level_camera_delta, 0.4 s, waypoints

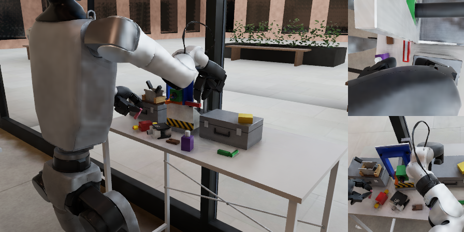R 89 237 955, -31 95 -1, 55 18 81, 31, tips -25 67 129, -26 107 126, -56 47 56. L -129 308 1066, 76 52 -39, 41 7 91, 9, tips 9 71 122, 6 83 127, 44 34 51. Camera 381, 0 30 95, 100 0 0

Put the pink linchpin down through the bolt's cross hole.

R500500500500500500497t500500500i500501500 L521466497453454467491i500500500
